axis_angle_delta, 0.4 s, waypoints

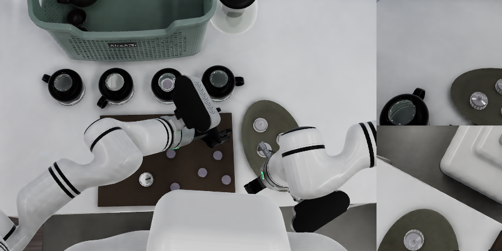R 183 -131 85, 3 2 -100, -49 87 0, 33. L 308 -53 85, 29 -57 -77, -90 -43 -2, 37. Camera 71 21 1014, 24 -1 -97, -4 -100 0

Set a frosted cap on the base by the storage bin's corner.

right position: -0.2 -0.1 -0.1; rotation: -0.08 0.68 -0.72 0.4; gripper: 3.4
left position: -1.5 -2.6 -0.9; rotation: 0.14 0.21 -0.97 6.3; gripper: 3.8
